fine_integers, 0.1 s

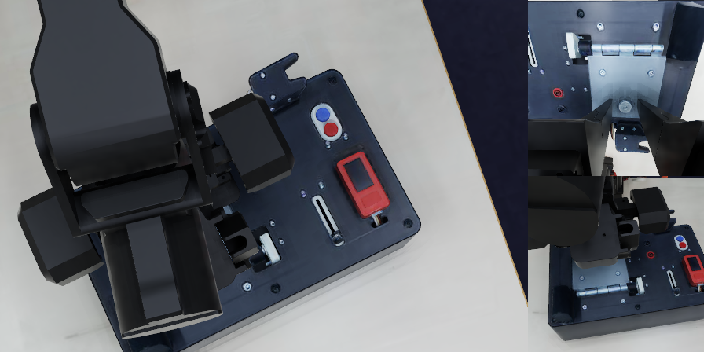R 266 -8 105, 0 1 -100, 18 -98 -1, 29. Camera 405 27 764, -21 6 -98, 28 96 0
26641,-846,10496,-31163,-2759,-25,2858

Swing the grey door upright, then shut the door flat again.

26614,-844,10131,-31274,-2763,42,2793
